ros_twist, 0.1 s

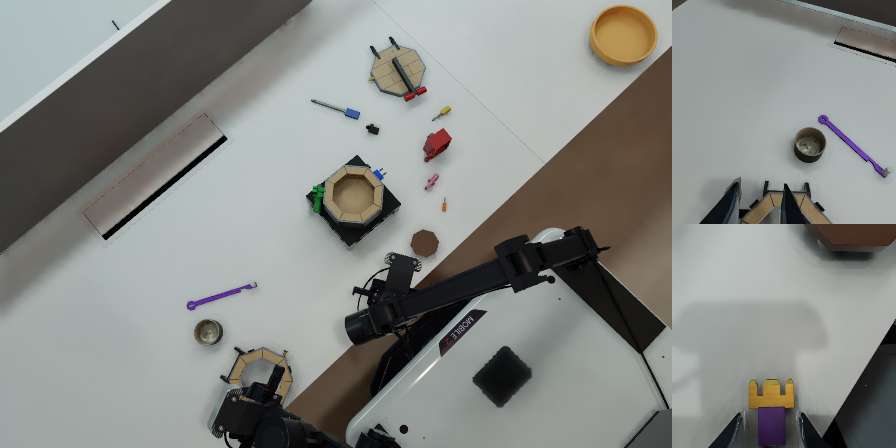R 211 48 13, 20 -33 -92, -85 -52 0, 32. L 274 414 245, 79 34 -50, 39 -92 0, 24. Camera 204 200 1200, 17 -13 -98, -69 -73 -2

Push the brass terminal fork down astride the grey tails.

right_twist: {linear: {x: 0.004, y: -0.003, z: 0.000}, angular: {x: 0.00, y: 0.00, z: 0.00}}
right_gripper: {position: 0.032}
left_twist: {linear: {x: 0.000, y: 0.000, z: 0.000}, angular: {x: 0.00, y: 0.00, z: 0.00}}
left_gripper: {position: 0.024}
